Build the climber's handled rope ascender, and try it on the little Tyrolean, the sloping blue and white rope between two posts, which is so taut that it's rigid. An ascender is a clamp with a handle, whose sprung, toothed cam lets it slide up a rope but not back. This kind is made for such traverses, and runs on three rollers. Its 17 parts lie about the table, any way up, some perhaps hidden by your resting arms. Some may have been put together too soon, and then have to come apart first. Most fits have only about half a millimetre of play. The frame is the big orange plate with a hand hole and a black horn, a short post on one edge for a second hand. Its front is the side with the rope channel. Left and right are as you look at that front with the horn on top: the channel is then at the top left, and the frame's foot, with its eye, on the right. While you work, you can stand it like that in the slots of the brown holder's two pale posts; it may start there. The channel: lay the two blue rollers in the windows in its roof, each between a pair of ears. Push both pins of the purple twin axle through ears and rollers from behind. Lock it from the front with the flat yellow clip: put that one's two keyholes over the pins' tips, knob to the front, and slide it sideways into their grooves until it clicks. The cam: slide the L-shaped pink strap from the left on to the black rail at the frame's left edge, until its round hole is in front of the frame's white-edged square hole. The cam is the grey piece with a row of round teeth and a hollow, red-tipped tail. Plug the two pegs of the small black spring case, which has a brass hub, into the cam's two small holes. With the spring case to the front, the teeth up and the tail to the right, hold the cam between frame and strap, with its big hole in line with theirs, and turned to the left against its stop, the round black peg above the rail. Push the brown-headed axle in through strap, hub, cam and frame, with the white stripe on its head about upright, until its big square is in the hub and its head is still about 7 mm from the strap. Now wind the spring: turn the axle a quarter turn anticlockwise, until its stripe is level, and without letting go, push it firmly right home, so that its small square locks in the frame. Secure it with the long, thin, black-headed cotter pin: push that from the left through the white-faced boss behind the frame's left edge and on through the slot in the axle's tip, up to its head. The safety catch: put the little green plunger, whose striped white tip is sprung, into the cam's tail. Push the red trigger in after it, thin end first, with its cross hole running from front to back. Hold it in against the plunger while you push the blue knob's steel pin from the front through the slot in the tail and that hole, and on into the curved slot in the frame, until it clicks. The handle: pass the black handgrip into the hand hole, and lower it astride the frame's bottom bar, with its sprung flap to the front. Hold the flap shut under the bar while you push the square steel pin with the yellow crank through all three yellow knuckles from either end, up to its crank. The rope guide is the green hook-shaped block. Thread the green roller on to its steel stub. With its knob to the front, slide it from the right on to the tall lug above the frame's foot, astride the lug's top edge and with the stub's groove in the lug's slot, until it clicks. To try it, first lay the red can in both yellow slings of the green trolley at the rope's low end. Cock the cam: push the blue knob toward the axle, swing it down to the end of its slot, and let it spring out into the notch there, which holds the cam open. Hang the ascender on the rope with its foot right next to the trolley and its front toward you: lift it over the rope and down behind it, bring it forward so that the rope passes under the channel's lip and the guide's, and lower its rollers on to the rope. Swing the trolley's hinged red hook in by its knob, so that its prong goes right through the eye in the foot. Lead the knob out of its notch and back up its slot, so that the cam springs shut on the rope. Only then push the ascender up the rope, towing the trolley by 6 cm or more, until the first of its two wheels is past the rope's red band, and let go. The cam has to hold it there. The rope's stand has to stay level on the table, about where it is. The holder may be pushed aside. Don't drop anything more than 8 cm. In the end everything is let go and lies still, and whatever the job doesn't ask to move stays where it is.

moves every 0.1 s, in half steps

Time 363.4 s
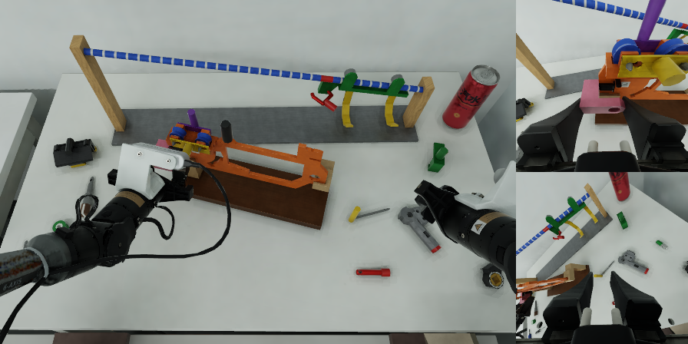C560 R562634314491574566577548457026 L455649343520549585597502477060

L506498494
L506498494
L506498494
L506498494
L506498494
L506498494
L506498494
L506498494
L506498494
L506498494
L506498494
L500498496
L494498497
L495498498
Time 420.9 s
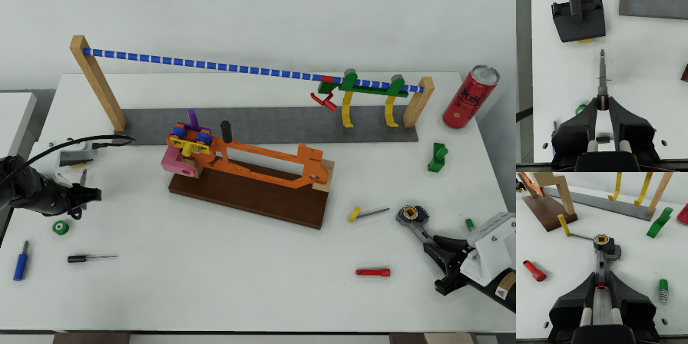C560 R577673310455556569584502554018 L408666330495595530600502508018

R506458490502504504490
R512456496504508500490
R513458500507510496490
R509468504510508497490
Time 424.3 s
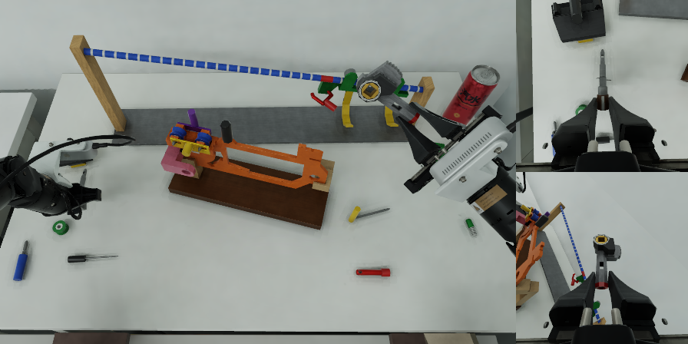C560 R546604334442492581551419528018 L408666330495595530600502508018

R412360497566498492490
R417382492557502497490
R421400492550506501490
R427430495537510501490
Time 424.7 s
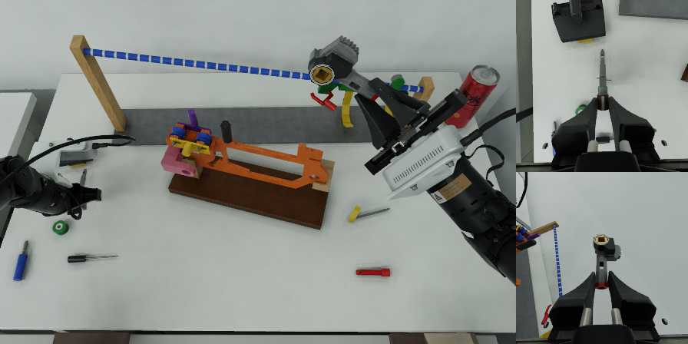C560 R529591331437472573546412506018 L408666330495595530600502508018

R428452500527512499490
R426490505515514494490
R421516508508514489490
R416550504502512478490
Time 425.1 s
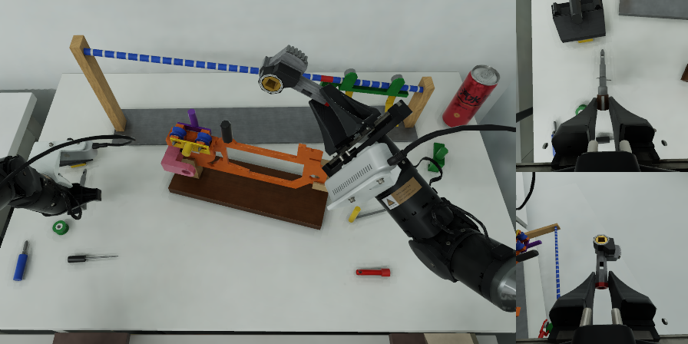C560 R515594330438472574540409500018 L408666330495595530600502508018

R413574498498512470490
R413590489496510462490
R415600481495506457490
R425594474499502455490
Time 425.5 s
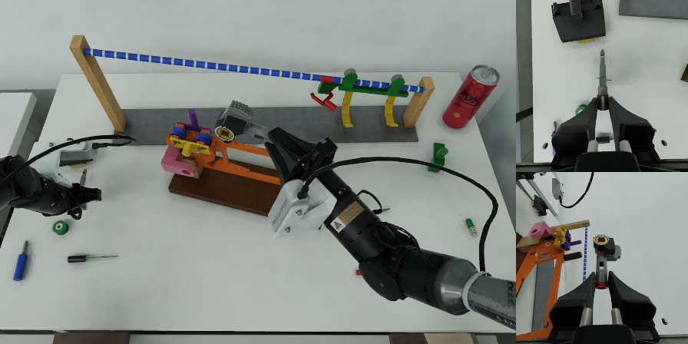C560 R502612328437491577521402505018 L408666330495595530600502508018

R430584471503500458490
R441570470506498460490
R447558472506496465490
R451546481510492468490
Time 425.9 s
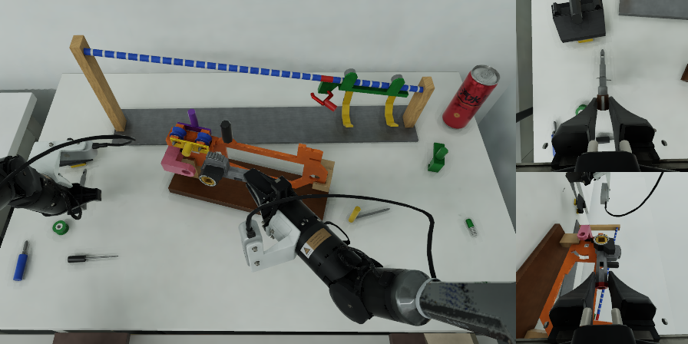C560 R494632323437511577493401509018 L408666330495595530600502508018

R451540489512490471490
R461526512512490480490 L509480479491502496490
R465510528511492487490 L517460459480502492490
R473492539512494496490 L554444458485510490490
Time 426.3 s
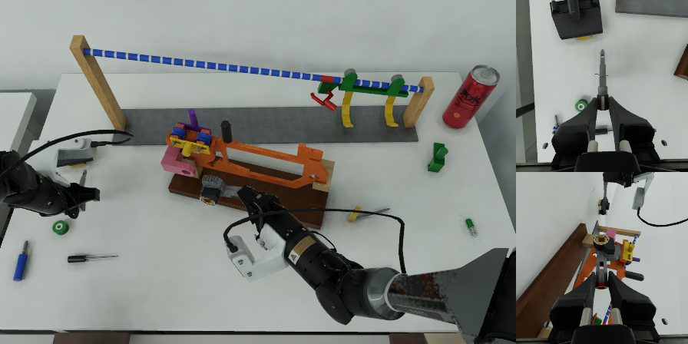C560 R492646323439524576474404510018 L410662327498597525600501506018

R477480542512492501490 L590438464497514490490
R480470540512492505490 L622450461502520487490
R481466537511492508490 L640462453503524485490
R481462533510492511490 L641476437500524482490
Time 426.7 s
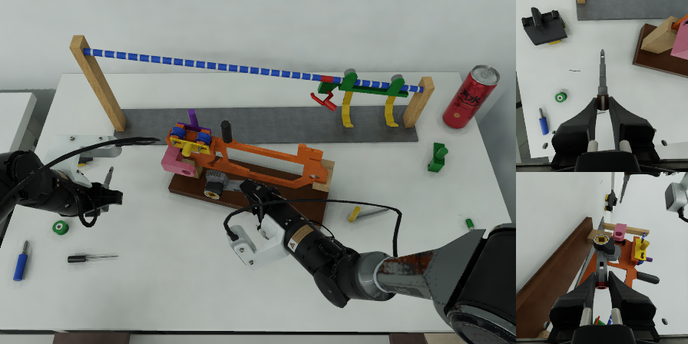C560 R492650328440527575470405510018 L425653323505596529600497496018

R480460531510492511490 L636484428499524480490
R481458528510494511490 L624484430499522480490
R482458525510494511490 L616484436500522479490
R481454519510494511490 L598484466502518483490
